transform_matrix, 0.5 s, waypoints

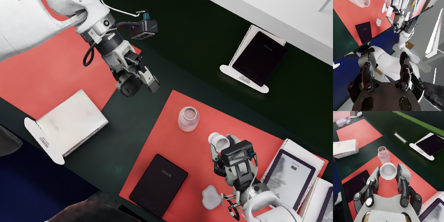R 404 -46 154, 50 78 -37, 82 -56 -8, 46. L 385 166 317, -21 -79 -58, 17 -61 77, 64. Camera 208 -2 1017, 22 14 -97, 53 -85 0
right matrix: 0.275 0.821 0.500 0.404 0.266 -0.564 0.781 -0.046 0.924 -0.082 -0.374 0.154; gripper: 0.046
left matrix: 0.962 0.175 -0.211 0.385 -0.062 -0.613 -0.788 0.166 -0.267 0.771 -0.578 0.317; gripper: 0.064

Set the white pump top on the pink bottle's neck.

right matrix: 0.053 0.841 0.539 0.354 -0.241 -0.513 0.824 0.009 0.969 -0.173 0.175 0.249; gripper: 0.000
left matrix: 0.830 0.405 -0.382 0.366 -0.158 -0.486 -0.859 0.121 -0.534 0.774 -0.340 0.307; gripper: 0.063
